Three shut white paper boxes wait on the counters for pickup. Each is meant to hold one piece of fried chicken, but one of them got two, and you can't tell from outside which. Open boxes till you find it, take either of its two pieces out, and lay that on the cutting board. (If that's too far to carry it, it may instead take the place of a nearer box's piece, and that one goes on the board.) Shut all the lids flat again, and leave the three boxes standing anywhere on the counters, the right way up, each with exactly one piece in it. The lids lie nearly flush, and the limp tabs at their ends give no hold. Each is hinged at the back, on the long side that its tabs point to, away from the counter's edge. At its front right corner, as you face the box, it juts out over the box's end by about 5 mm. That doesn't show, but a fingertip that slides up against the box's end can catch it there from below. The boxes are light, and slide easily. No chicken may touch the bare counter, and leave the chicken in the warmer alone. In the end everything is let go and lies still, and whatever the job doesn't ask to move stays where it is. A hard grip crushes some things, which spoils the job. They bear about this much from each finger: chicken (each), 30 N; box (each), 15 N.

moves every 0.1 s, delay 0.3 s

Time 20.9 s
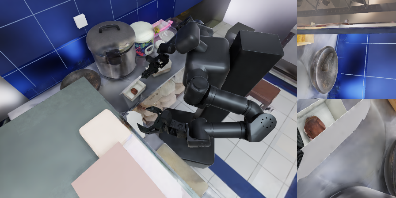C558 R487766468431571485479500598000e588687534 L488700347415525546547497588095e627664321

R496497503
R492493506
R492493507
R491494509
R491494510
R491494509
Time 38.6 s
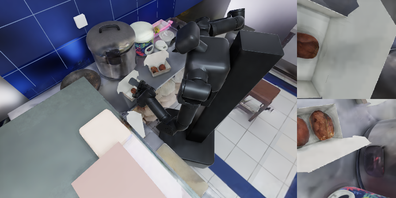C558 R550748537430571492489500599095e655655499 L475776447459576551549471583095e543727344

L492505493489506505500e481492504
L495503495494503503500e489495502
L497501498498501502500e496498500
hold
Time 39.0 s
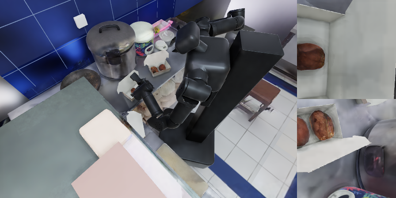C558 R550748537430571492489500599095e655655499 L474780445458583537561496579095e531724348

hold
hold
hold
L500502505498500498494
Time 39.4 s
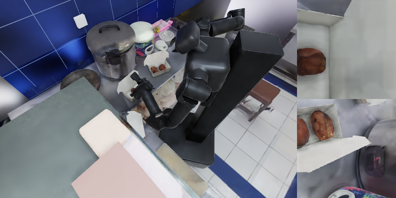C558 R550748537430571492489500599095e655655499 L473781444456583535563500578095e528723349

L500503511497500497494
L498502515497499497488
L497503514497499497488
L498505512498500497488e486493513
L497507510498500497488e485491508
L495512504498500499492
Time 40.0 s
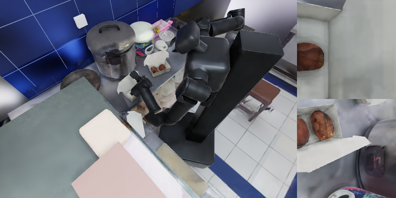C558 R550748537430571492489500599095e655655499 L473782448459586532562501578087e526722354

L496514504499500500495
L498516502
L498516503
L497514502e492495498
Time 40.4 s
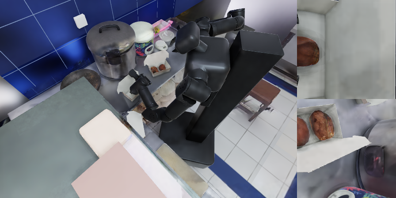C558 R550748537430571492489500599095e655655499 L472786451462588530562500578074e522720358

L498512502e491494498
L496510500
L497510500
L499507500500500500494
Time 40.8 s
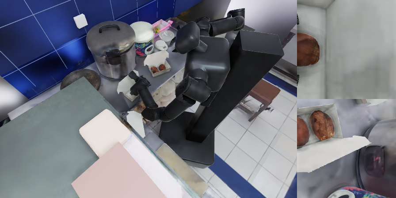C558 R550748537430571492489500599095e655655499 L471792453462588530562500578073e521719359

L500502501500500500494
L500500501500500500488
L500500500500500500488
L500500500500500500488
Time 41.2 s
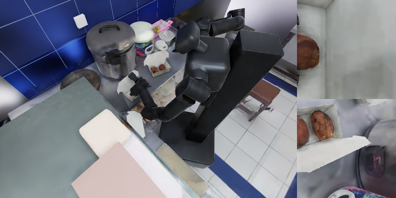C558 R550748537430571492489500599095e655655499 L470795453462588530562500578071e520718359

L500500500500500500492
hold
hold
hold
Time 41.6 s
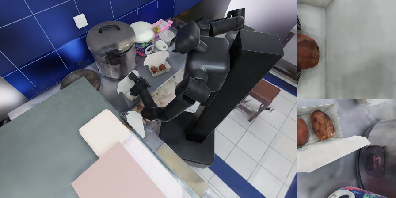C558 R550748537430571492489500599095e655655499 L470795453462588530562500578058e520718359

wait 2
L500499500500500500494
L501498500500500500494
L501498499500500500488
L501498499500500500488e493496495
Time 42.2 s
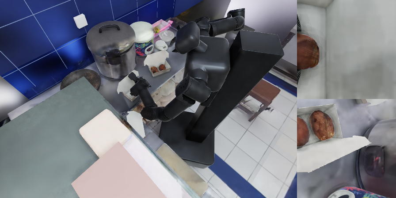C558 R550748537430571492489500599095e655655499 L470795453462588530562500578055e520718359

L500499499500500500488e493496496
L498499499500500501488
L499500499500500500488
L500500499500500500488
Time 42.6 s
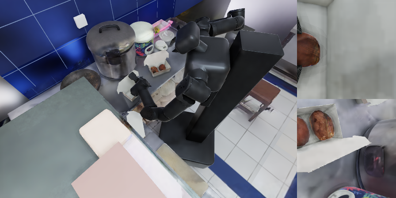C558 R550748537430571492489500599095e655655499 L471794453463588530562500578043e519718359

L500500500500500500488
L501500500500500500494
L501500500500500500494
L502493499500500500494
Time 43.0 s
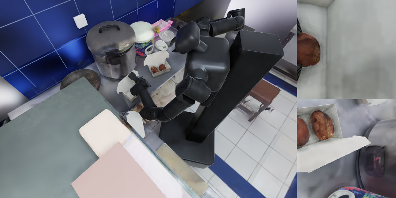C558 R550748537430571492489500599095e655655499 L470794453462588530562500578039e518717358

L502487498500500500504
L502482498
L502480498
L504478498
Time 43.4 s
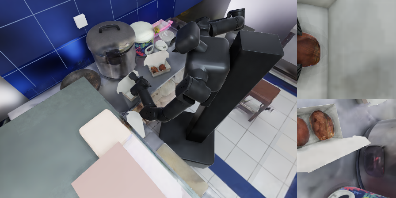C558 R550748537430571492489500599095e655655499 L471793452462588530562501578039e518717358

L505477497e494496491
L506475496e493495490
L505473494
L506471496
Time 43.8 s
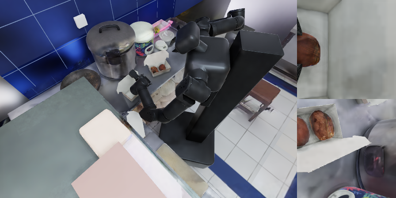C558 R550748537430571492489500599095e655655499 L473785451463588530562500578039e518717355

L506472495
L506473495
L506473495
L503483498
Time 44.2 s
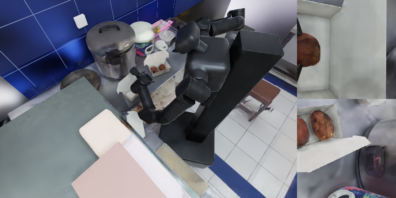C558 R550748537430571492489500599095e655655499 L476775448462588529562501578039e516716352

L501493500e495496496
Le495496497
hold
L499499501
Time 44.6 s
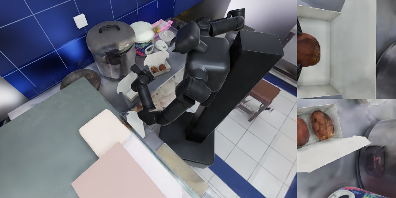C558 R550748537430571492489500599095e655655499 L478767447462588530562500578039e516716351

hold
hold
hold
L501499501501499500500e501501500
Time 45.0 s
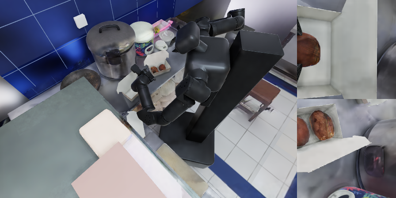C558 R550748537430571492489500599095e655655499 L478767446462588530562500578039e515715350

L505500501502498498500e506504499
L510503501504496496500e512509497
L515504501506494494500e519513495
L519505500508491492500e526516493
L521506497509489490500e533518490
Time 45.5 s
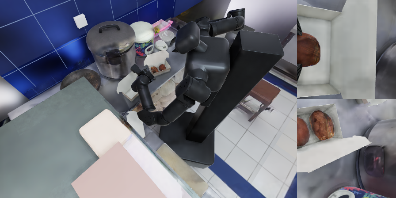C558 R550748537430571492489500599095e655655499 L479766447463587531561498579039e517716349

L522507493510487489500e540519488
L521508488511484488500e546518486
L521509481510482488500e551516484
L519511473509480488500e556513483
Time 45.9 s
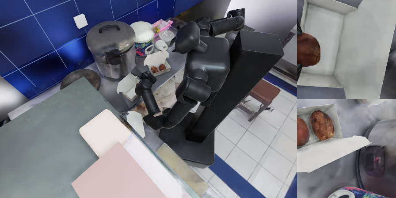C558 R550748537430571492489500599095e655655499 L485768446468587536549483586039e527722346

L518513465507478488500e560508482
L518515456505476488500e563503481
L519516448504475489500e565497480
L519518440502475490500e566491479
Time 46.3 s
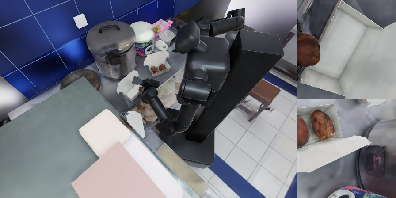C558 R550748537430571492489500599095e655655499 L492770438471587540521465591039e547727340

L521518432499475491500e564484479
L523516426497476492500e562478480
L526513423495477493500e559473481
L527510421493478494500e555469482
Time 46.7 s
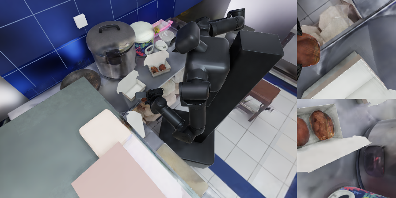C558 R550748537430571492489500599095e655655499 L497776417469589534484460590039e572725333

L529505423492481495500e550465483
L529501425490483496500e544463485
L528497429490485497500e539462486
L527493436490488497500e533463488
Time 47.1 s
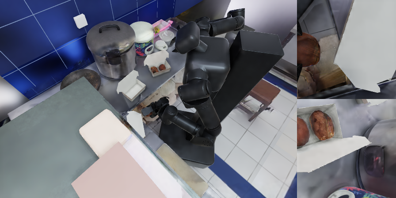C558 R550748537430571492489500599095e655655499 L505780387468593518453468583039e594715325

L524491443490490498500e527465490
L520490452492492499500e522469492
L517491463494494499500e517473494
L512492473495496499500e511480495
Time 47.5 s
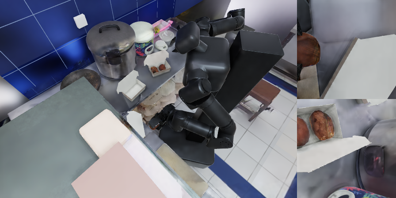C558 R550748537430571492489500599095e655655499 L515778360470595499437481575039e608701320

L507495485497498500500e506489497
L504498493e503495499
L502500498
hold
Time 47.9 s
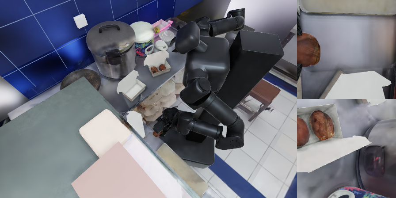C558 R550748537430571492489500599095e655655499 L520775347471595489431487571039e614692318

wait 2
L506506488498497499500e502494497
L517517456494493499500e506476488
L532526419489490499500e508454478
L542522393484490500500e506441474
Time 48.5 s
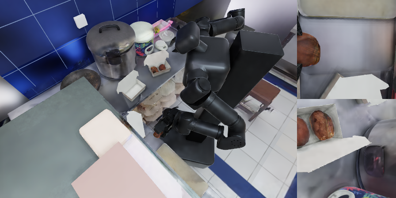C558 R550748537430571492489500599095e655655499 L521774345470595487430488571039e615689317

L540509395483494501500e501443476
L529500426487498501500e498459484
L515499467494500499500e498481493
L506501493
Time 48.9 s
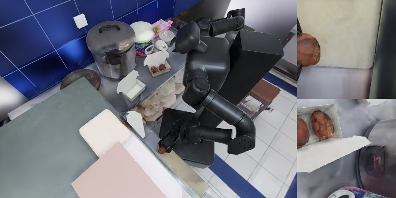C558 R550748537430571492489500599095e655655499 L530781314470591470422495563039e617675310

hold
hold
hold
L501509499
